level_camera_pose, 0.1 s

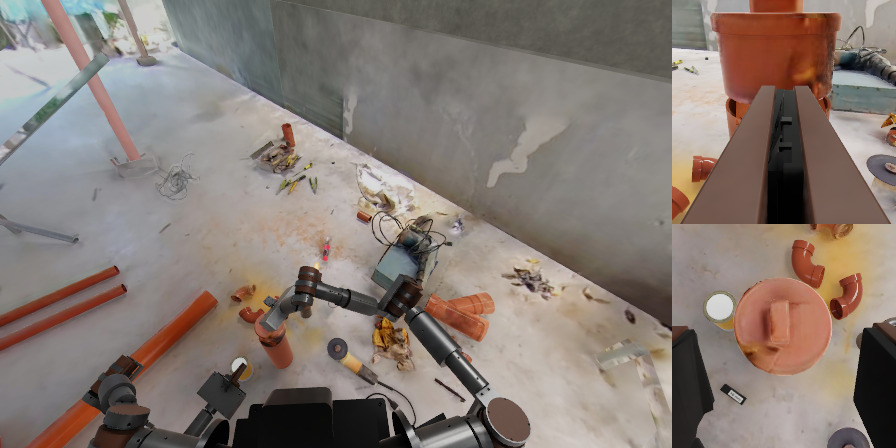R -223 895 421, -47 83 29, 52 0 86, 45. L -356 1114 299, 50 3 87, 87 -1 -50, 0. Camera 1486, 0 73 69, 100 0 0
R444724355453583529552500586045 L411779325550503587587499450000

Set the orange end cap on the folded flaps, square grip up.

R445725355453583528552500586045 L411778324550503586586500450000
